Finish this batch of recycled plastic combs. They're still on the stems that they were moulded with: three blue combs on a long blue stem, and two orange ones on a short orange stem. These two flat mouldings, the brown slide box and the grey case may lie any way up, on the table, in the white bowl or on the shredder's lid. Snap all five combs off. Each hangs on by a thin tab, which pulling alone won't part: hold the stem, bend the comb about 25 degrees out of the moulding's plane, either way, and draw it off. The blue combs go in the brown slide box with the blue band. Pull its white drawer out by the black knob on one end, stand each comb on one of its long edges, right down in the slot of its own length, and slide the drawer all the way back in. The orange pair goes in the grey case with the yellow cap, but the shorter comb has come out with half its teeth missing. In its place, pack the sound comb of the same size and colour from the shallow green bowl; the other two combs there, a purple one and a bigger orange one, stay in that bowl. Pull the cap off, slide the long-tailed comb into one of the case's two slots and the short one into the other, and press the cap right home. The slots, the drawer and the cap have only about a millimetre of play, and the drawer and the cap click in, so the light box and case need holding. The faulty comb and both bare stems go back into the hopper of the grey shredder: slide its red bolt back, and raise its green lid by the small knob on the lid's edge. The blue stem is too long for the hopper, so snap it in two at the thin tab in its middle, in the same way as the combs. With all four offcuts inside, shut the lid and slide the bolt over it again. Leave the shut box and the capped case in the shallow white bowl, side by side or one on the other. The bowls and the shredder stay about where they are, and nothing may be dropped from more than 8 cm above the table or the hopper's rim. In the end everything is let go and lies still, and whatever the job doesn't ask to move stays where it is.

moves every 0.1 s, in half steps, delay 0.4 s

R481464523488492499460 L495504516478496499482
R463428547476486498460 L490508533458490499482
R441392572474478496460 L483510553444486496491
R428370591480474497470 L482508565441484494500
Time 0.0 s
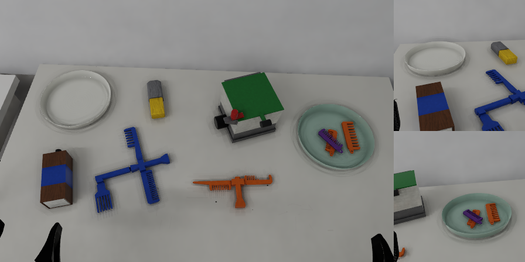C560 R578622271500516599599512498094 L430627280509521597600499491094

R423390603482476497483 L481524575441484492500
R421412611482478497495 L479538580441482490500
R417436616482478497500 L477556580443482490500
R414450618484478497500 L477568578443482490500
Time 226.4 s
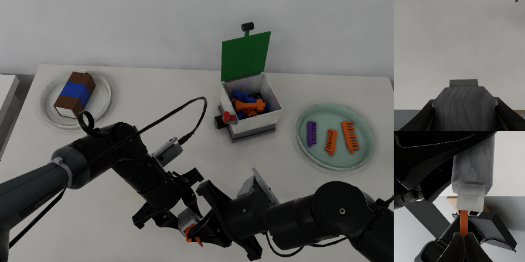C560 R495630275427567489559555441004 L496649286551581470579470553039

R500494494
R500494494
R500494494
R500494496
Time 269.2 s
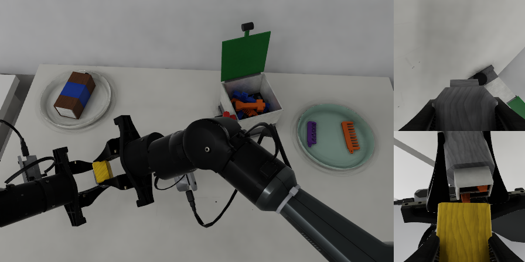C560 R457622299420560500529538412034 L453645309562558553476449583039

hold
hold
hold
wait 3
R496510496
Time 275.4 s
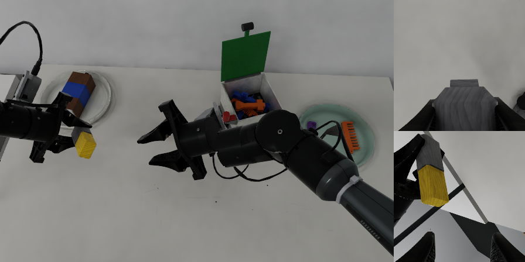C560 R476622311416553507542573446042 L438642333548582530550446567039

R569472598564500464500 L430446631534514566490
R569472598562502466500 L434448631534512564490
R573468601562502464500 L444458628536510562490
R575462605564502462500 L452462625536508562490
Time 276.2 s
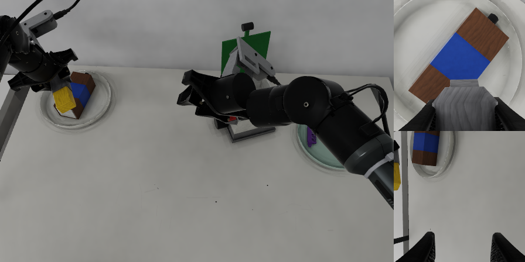C560 R496616332437571533575567499042 L420642367501594535589483543039

R587440604563504456500 L483418543531504516490
R589434602563504454500 L485414539531504514490
R580434593559504458500 L484414535531504512490
R572436583554504462500 L484414535531504512490
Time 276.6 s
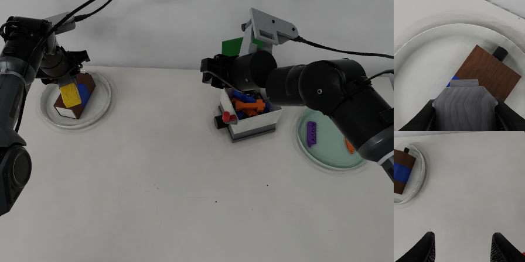C560 R509612343453573549588545517042 L419648375488592536592497539039

R553442569546504473500 L484414535531504512490
R540446559541504479500 L484416535531504512490
R523450547533504490500 L488422533529504510490
R511454539528504496500 L494440528524502506490
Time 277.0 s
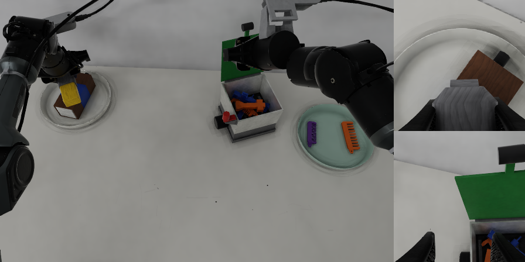C560 R522608354470570564595516527042 L418648376486592537592498539039

R504456536526504502500 L497466520514502503490
R502456534524502502500 L499488512508500501490
R502458534524502502500 L500498506
R502458532524504504500 L500502504
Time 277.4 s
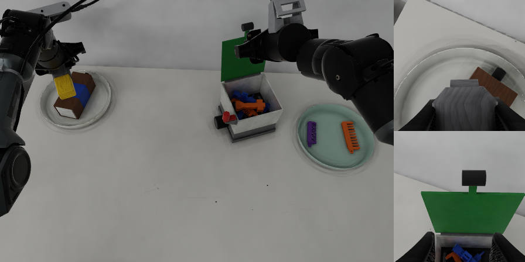C560 R528606358478568570596501529042 L416641379483588544592499538039

R502462528520504505500 L500518500498500500490
R499468522516502505500 L500532500
R497476516512500503500 L500540500494500498490
R497482510508500503500 L500546500494500498490
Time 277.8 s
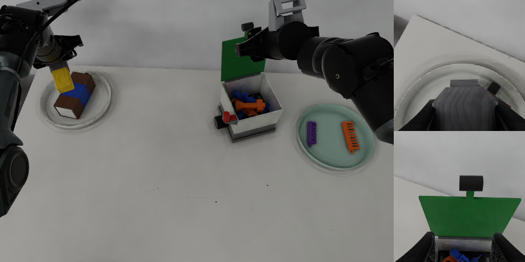C560 R528605360478566572596500529042 L416638381482585549592498538039

R498488504506500502500 L502552500492500499490
R500492502 L502556500492500499490
L502558498492500499490
L502558498492500499490
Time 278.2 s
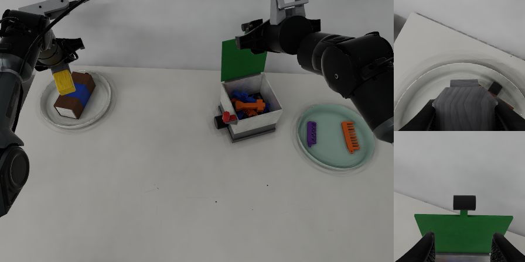C560 R528602363478561576596499528042 L416641381482586548593498538039

L502556498492500499490
L502554498492500499490
L500540496
L500526496
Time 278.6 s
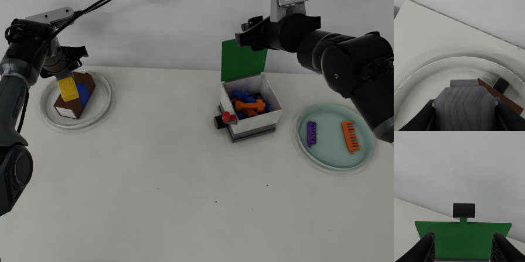C560 R528601363478560577596499528042 L416648381483587546593499538039

L502516496
L502510496
L502510496
L502512496
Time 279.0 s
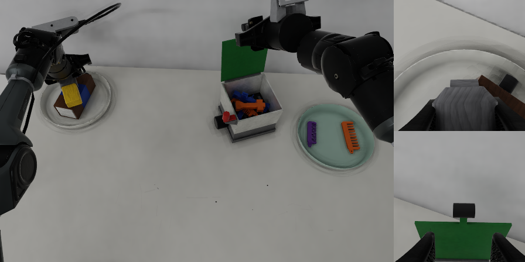C560 R528601363478560577596499528042 L416654381483588544593500537039

L502510496
L502508496
L502506498
L502504498
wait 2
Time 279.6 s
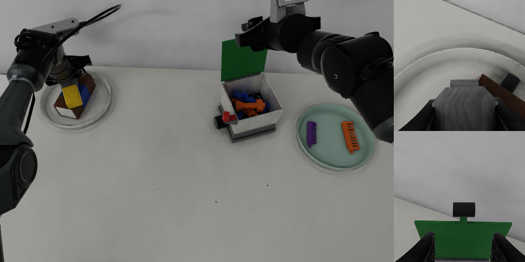C560 R528601363478560577596499528042 L416655381483589543593500537039

hold
hold
L500500498500500500517
L500500498500500500517
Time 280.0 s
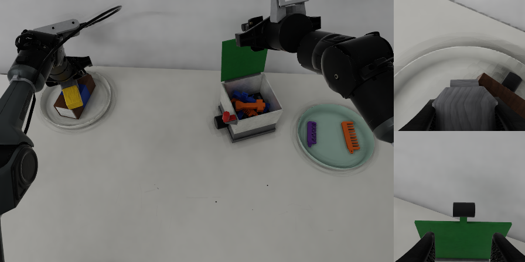C560 R528601363478560577596499528042 L416656381483589543593500537039

L500498498500500500514
hold
L500496500
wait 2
R495514520 L500468500
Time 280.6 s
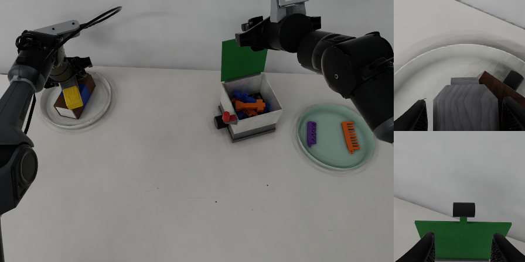C560 R528601363478560577596499528042 L416656380483589542593500538055

R491526539 L500438500
R490524537 L500442500
R491532539 L500452500
R489530543502500500500 L500468498
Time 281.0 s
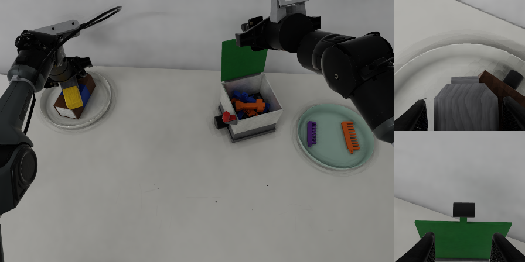C560 R528601363478560577596499528042 L416656380483589542593500538055

R489524543 L500482498
R488522537 L500492500
R490514529
R493508522
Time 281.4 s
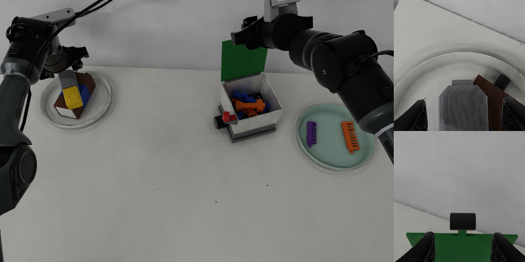C560 R527605369478560577596499528042 L416647381483589543593499538055

R495500512
R498496504
R498494500500500500460
R500492500500500500460
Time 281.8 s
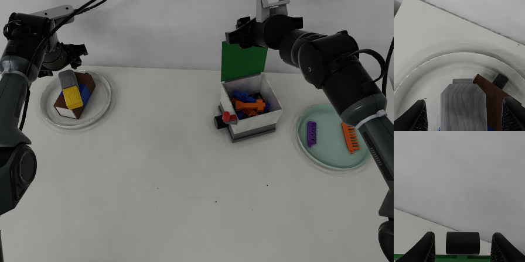C560 R525610375478559577596499528042 L416646380483589543593500538055

R500492500500500500473 L500504500
R500494500500500500479
R500494500502500500479
R500494500502500500479
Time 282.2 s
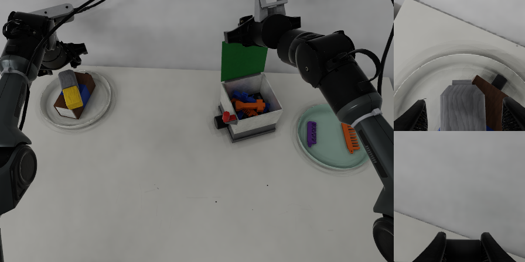C560 R525611376478559578596499528024 L416645381483589543593500537055

R507496480496500498490
R513496459490500497490
R516500445486500495490
R518504441484500495490
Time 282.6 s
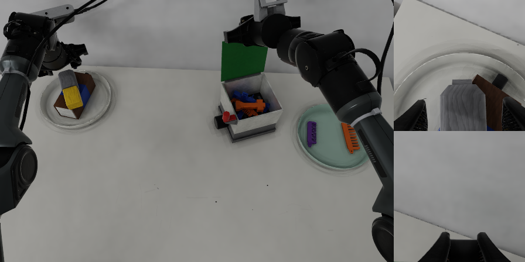C560 R525611376478560577596499528022 L416646380483589543593500537055

R518510439484500495490
R518516437484500495490
R518522439484500495490
R518528439482500495490
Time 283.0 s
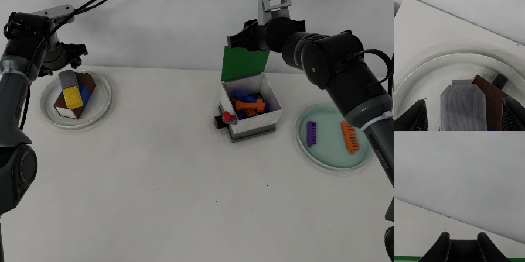C560 R527611370479564574596499528022 L416646381483589543593500537055

R518534441482500495490
R516540443482500493490
R517544447482500495490
R515546451482500495490
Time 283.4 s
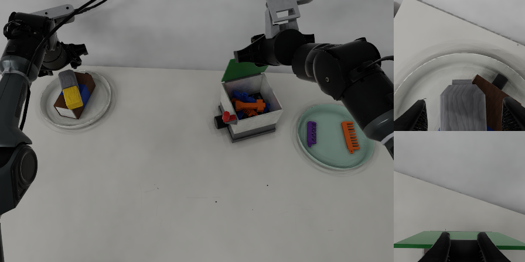C560 R530613360481571568596499528022 L416646380483589543593500537055

R515552453480500493490
R515560453480500493490
R515568455478500493490
R513574457478500493490
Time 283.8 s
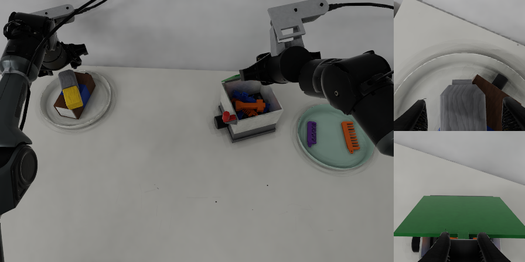C560 R532617351483577562596499528022 L416646380483589543593500537055

R513578461475500492490
R512586463473500492490
R510572471478500493490
R508576475478500493490
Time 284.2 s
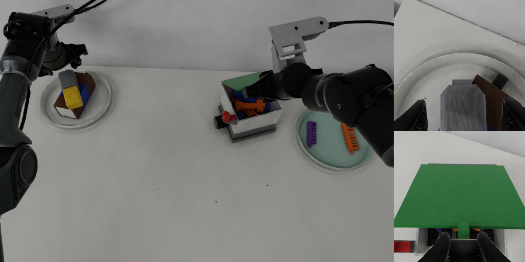C560 R534623345485582556596499528022 L416646380483589543593500537055

R509578479478500493490
R509580479478500493490
R509584481478500493490
R507582484480500493490
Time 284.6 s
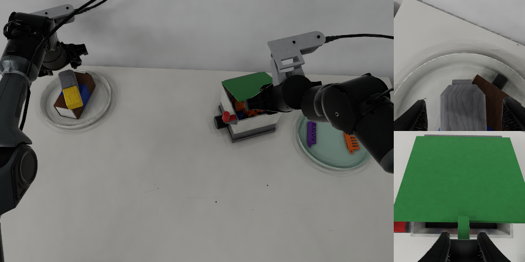C560 R535629341486585551596499528022 L416646380483589543593500537055

R505576488480500493490
R505572490482500495490
R504568494484500495490
R504562496486500495490
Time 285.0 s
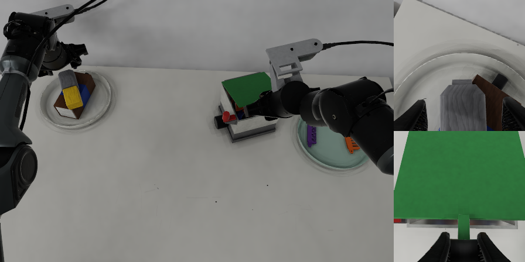C560 R536633339488588547596499528022 L416646380483589543593500537055

R504558496488500497490
R502550498490500497490
R502542500492500497490
R502538500494500498490
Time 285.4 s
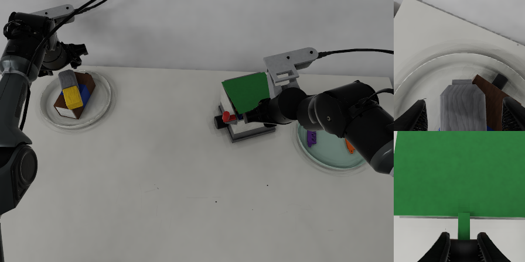C560 R536638338489590541596499528022 L416646380483589543593500537055

R502536500494500498490
R502534502494500498490
R502534502494500498490
R502528502
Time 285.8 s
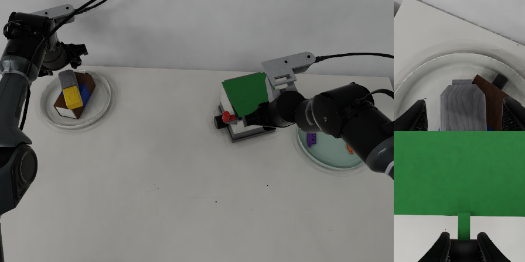C560 R536640337490591539596499528022 L416646380483589543593500537055

R502516502
R502506502
hold
hold
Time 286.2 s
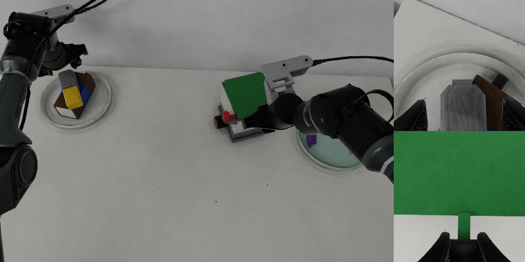C560 R536643337490592537596499528022 L416646380483589543593500537055

hold
hold
R500500502500500500517
R500500502500500500517
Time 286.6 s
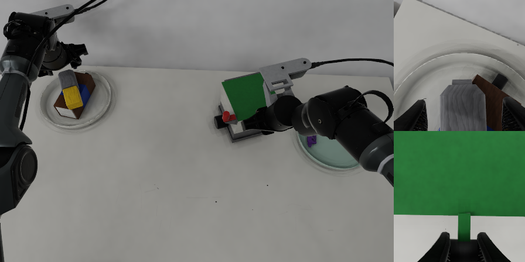C560 R537645337490593537596499528022 L416646380483589543593500537055

R500500500500500500513
R497504488
R497508484494498496500
R497508484494498498500
R499486480
